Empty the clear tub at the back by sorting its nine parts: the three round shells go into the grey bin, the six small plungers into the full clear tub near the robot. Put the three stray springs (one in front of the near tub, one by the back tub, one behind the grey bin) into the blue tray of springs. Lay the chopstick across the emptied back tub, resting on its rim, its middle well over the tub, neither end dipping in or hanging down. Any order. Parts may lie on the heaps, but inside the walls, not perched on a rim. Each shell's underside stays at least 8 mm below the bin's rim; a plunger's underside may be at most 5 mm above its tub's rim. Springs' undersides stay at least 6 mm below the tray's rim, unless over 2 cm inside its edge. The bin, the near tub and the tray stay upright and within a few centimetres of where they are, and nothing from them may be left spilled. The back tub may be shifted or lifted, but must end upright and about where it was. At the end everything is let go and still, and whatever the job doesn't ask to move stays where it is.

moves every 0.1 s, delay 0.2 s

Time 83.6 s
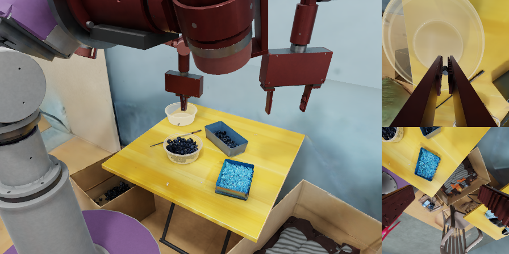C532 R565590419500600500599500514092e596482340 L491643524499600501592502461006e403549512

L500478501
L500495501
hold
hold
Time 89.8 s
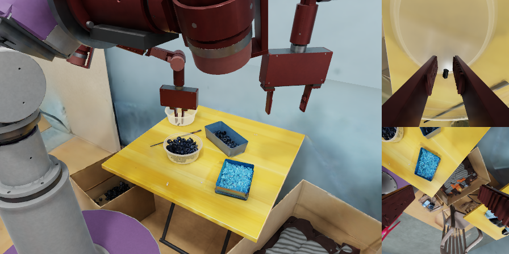C532 R565590419500600500599500514092e596482340 L486660518500600500597501476021e399559509

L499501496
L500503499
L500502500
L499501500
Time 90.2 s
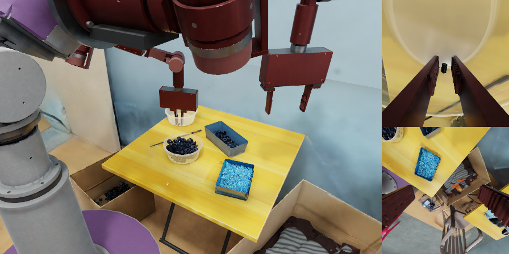C532 R565590419500600500599500514092e596482340 L485661517500600500597501477017e399560509

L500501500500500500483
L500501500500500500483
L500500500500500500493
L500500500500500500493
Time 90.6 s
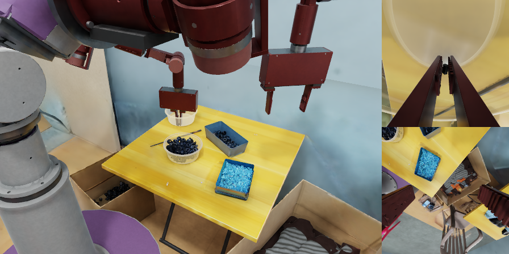C532 R565590419500600500599500514092e596482340 L485661517499600500597501477007e398560509

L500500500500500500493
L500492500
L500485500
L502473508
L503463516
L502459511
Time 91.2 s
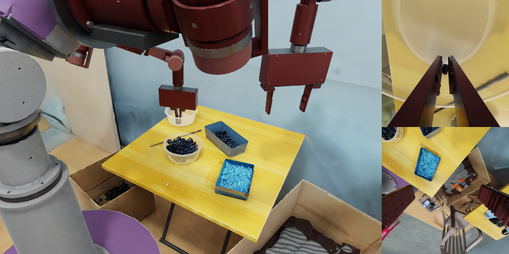C532 R565590419500600500599500514092e596482340 L485656517499600501597501476007e398557511

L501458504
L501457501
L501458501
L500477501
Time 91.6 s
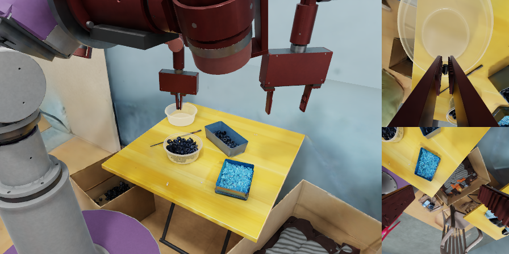C532 R565590419500600500599500514092e596482340 L486638520499600501597501476007e397551516

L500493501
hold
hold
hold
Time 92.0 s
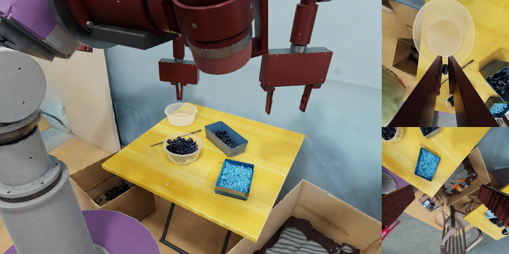C532 R565590419500600500599500514092e596482340 L486631520500600501597500476007e398550516

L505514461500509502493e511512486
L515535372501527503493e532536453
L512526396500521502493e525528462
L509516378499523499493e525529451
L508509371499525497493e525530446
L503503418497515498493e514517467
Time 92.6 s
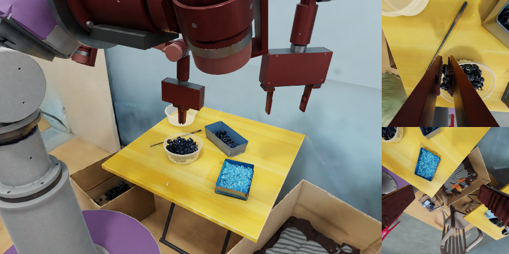C532 R565590419500600500599500514092e596482340 L491642476498600503585504447007e406558503

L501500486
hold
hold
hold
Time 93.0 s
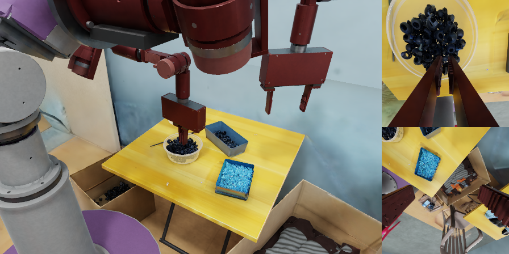C532 R565590419500600500599500514092e596482340 L492643455500600501577501436007e410564493

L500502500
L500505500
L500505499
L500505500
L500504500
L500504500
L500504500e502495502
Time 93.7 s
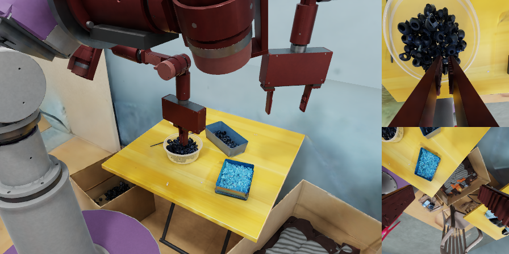C532 R565590419500600500599500514092e596482340 L492645455500600501577501436007e410564493

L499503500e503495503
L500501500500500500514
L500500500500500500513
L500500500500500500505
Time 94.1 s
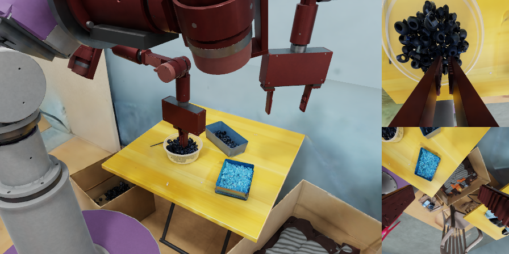C532 R565590419500600500599500514092e596482340 L492646455500600501577501436014e410564494

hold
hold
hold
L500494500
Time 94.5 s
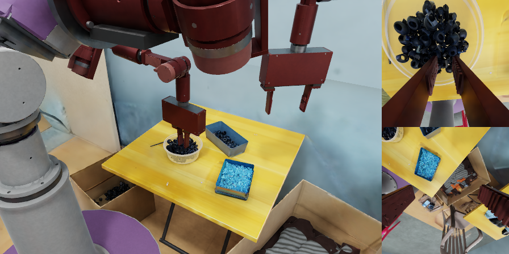C532 R565590419500600500599500514092e596482340 L492646455500600501577501436020e411563494

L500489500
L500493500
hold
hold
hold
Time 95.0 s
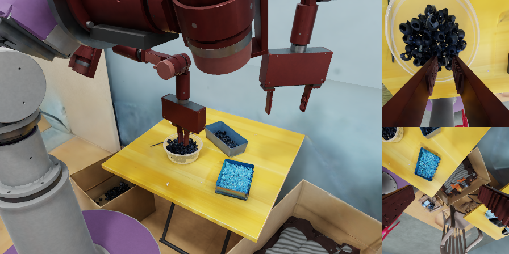C532 R565590419500600500599500514092e596482340 L492644455500600501577501436020e411563494

L499500504500501500500e499500501
L497501516500504501500e495499507
L494501531500508501500e489499514
L491501541500511500500e483499520
L489500549500512500500e479498524
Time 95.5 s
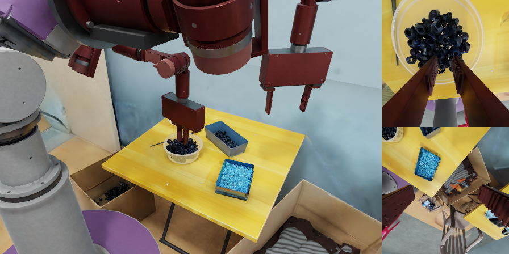C532 R565590419500600500599500514092e596482340 L491644462499600501572501430020e408562498

L488499552500513500500e478497524
L486498551500513500500e477497523
L486497545500511500500e478497520
L489497535500508499500e483497515
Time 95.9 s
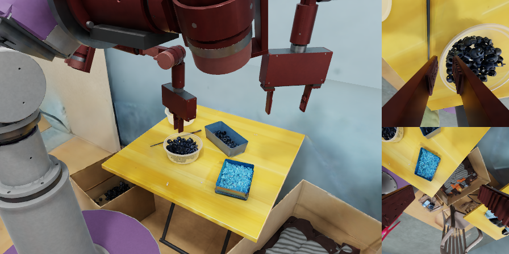C532 R565590419500600500599500514092e596482340 L485644483498600501556502417020e400562506

L493498522500505499500e489498509
L498499508e497499503
L500500501
hold
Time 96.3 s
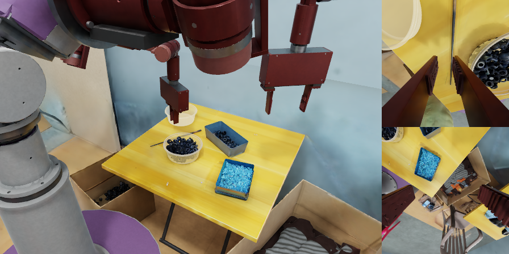C532 R565590419500600500599500514092e596482340 L482643493499600501549501413020e394561511

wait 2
L501506498
L502511497
L502513496
L503513495
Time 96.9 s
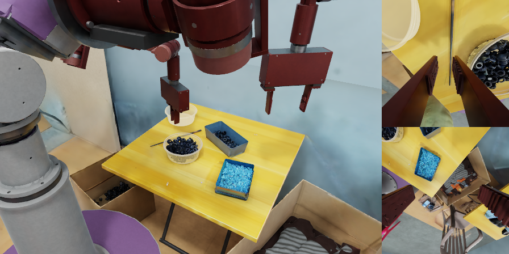C532 R565590419500600500599500514092e596482340 L483644492500600501549501413020e394561511

L502509496
L502510496
L502512496
L502513495
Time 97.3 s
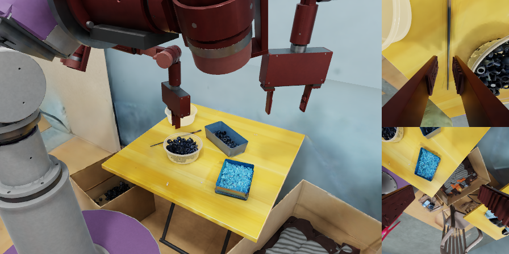C532 R565590419500600500599500514092e596482340 L484649491500600501549501413020e396563509

L502513495
L502510496
L501510498
L500513500
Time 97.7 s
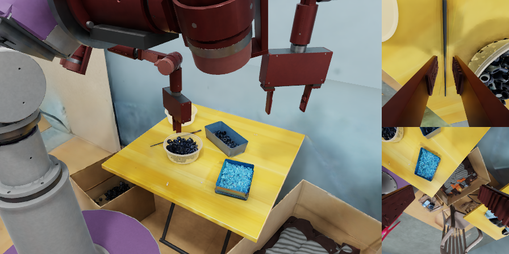C532 R565590419500600500599500514092e596482340 L484654489500600501549501413020e397565506

L500512500
L500510500
L500508499
L499507500
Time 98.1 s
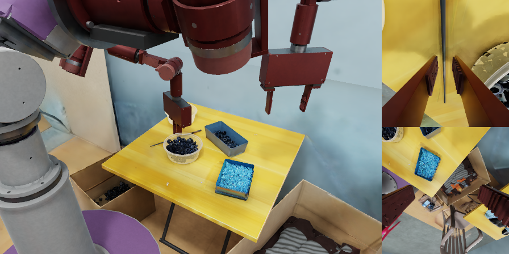C532 R565590419500600500599500514092e596482340 L485659489500600501549501413020e397566505

L499506500
L500505500
L500504500
L500503499
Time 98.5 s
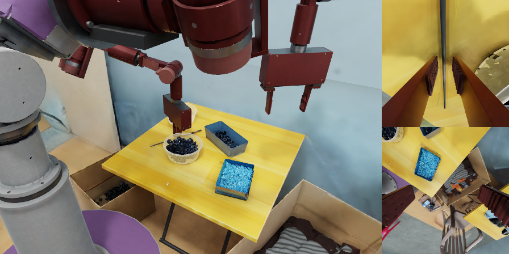C532 R565590419500600500599500514092e596482340 L485661489500600501549501413020e397567504

L500502500
hold
L500501500500499500480
L500501500500499500480
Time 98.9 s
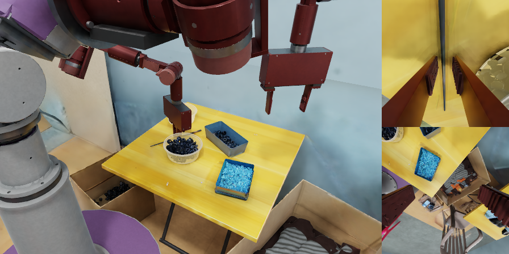C532 R565590419500600500599500514092e596482340 L485662489500600501549501413020e397567503

hold
hold
hold
L500493499
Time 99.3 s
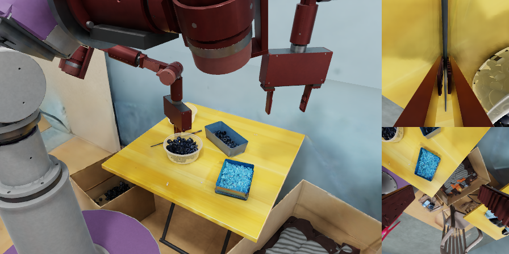C532 R565590419500600500599500514092e596482340 L485662489500600501549501413004e397567504

L500485499
L500475500
L500467501
L500465501
L500465501
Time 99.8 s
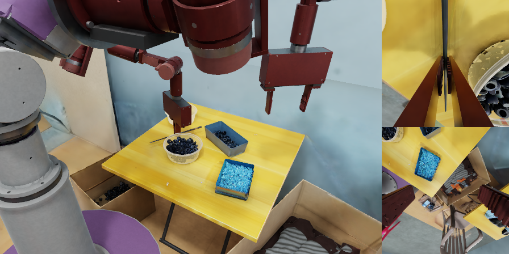C532 R565590419500600500599500514092e596482340 L484653489499600501549501413004e397565506

L501480501
L501495501
hold
hold
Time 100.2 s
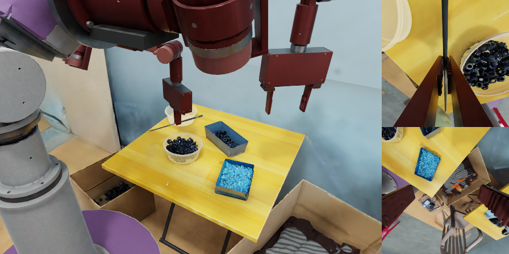C532 R565590419500600500599500514092e596482340 L485643489500600501549501413004e397561509

hold
L501501508e501498501
L505503532500501501496e503493503
L508503558e506488505
L508501574e506484507
L506498577e507483507
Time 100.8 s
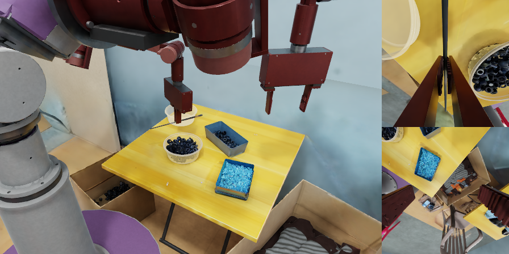C532 R565590419500600500599500514092e596482340 L486645502498600501548502412004e398558510

L503496568e506485505
L500496544501498499496e503491503
L500497516e500497502
L500500503
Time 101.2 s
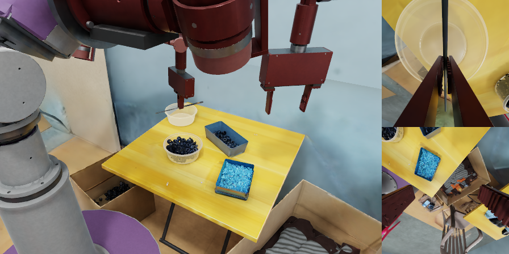C532 R565590419500600500599500514092e596482340 L487644529499600501549502413004e400553512

hold
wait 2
L501505497
L502510494
L502509495
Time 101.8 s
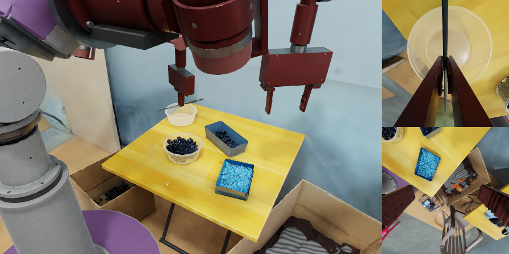C532 R565590419500600500599500514092e596482340 L488644529499600501550501413004e400553512

L501506499
L500505500
L500504500
L500503500
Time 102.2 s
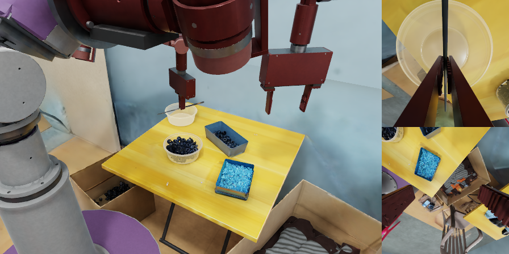C532 R565590419500600500599500514092e596482340 L488647528500600501550501413004e401554511

L500502500
L500502500
hold
L500501500
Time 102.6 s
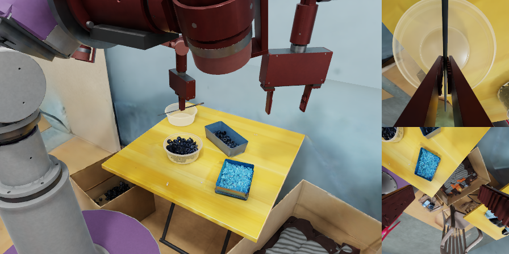C532 R565590419500600500599500514092e596482340 L488648528500600501550501413004e401555511

L500501500500500500515
L500500500500500500515
L500500500500500500506
hold
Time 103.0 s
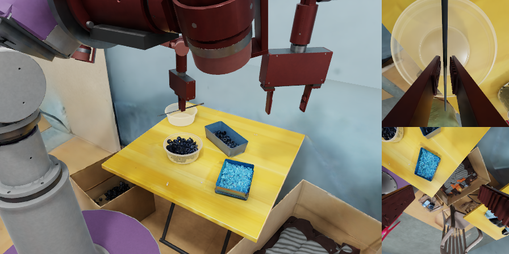C532 R565590419500600500599500514092e596482340 L488648528500600501550501413018e401555511

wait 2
L500494501
L500488500
L500473500
L500460501
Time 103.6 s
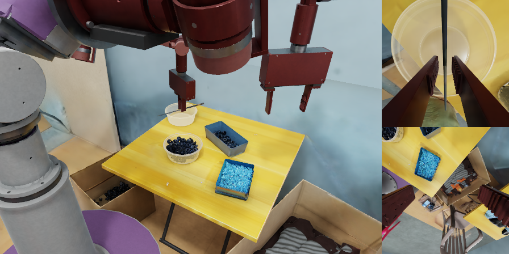C532 R565590419500600500599500514092e596482340 L488647528499600501549501413018e401554512

L500474502
L500493501
hold
hold
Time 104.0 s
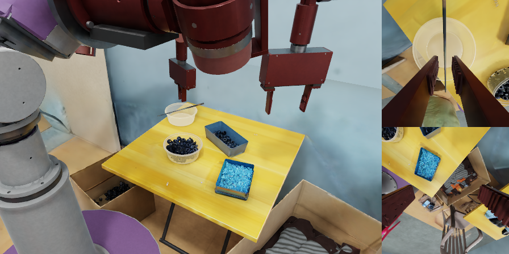C532 R565590419500600500599500514092e596482340 L489636528500600501549501413018e399550515

hold
L498499501e499499501
L491497504500501500500e491499507
L482494508500503500500e481498514
L472491511500503500500e471496520
L464489511500504500500e462495524
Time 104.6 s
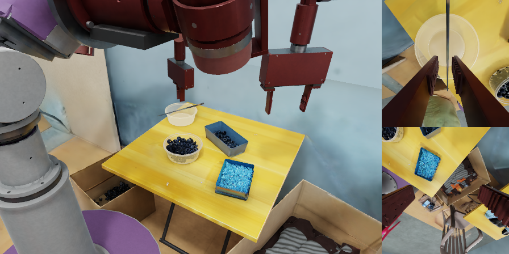C532 R565590419500600500599500514092e596482340 L485635529500600501548501412018e394550518

L456486511500505500500e454493525
L451485509500504500500e449492524
L446483506500505500500e444490522
L443482502500505500500e442489518
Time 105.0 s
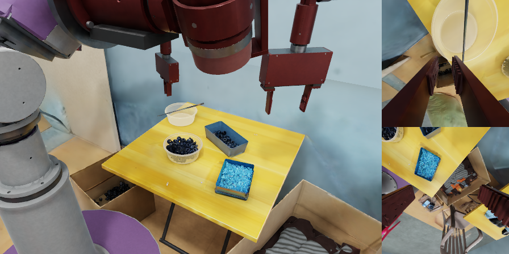C532 R565590419500600500599500514092e596482340 L467629533500600501542501409018e377547527

L444482496500505500500e444489514
L445483495500505500500e446488510
L450485493500504500500e452489506
L459488492500503501500e462491503
